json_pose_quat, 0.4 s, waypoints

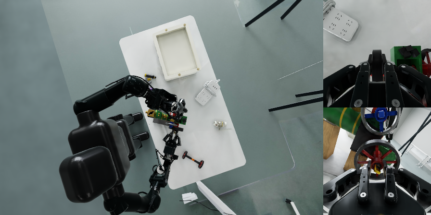R 388 -51 113, 59 80 -14, 73 -45 50, 28. L 488 66 161, 40 -24 -89, -54 -84 -1, 21. Camera 334 84 1414, 1 4 -100, 95 -32 0
{"right": {"position": [0.388, -0.051, 0.113], "rotation": [0.130, -0.560, -0.506, -0.643], "gripper": 0.028}, "left": {"position": [0.488, 0.066, 0.161], "rotation": [0.061, 0.932, -0.272, 0.231], "gripper": 0.021}}

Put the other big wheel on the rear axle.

{"right": {"position": [0.389, -0.051, 0.114], "rotation": [0.130, -0.561, -0.506, -0.643], "gripper": 0.042}, "left": {"position": [0.486, 0.064, 0.160], "rotation": [0.065, 0.932, -0.273, 0.229], "gripper": 0.000}}
